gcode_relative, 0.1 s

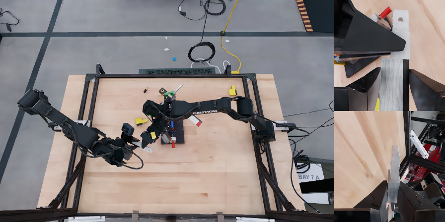R -79 116 145, -63 56 -54, -52 21 83, 11. L -72 152 152, 27 -62 -73, -74 35 -57, 29. Camera -300 -2 1023, 40 2 -92, 1 -100 -2

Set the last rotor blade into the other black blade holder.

T1 G91 G1 X0.0 Y0.0 Z0.0 A0.0 B0.0 C0.0 S0.0
T2 G91 G1 X0.0 Y0.0 Z0.0 A0.0 B0.0 C0.0 S46.4
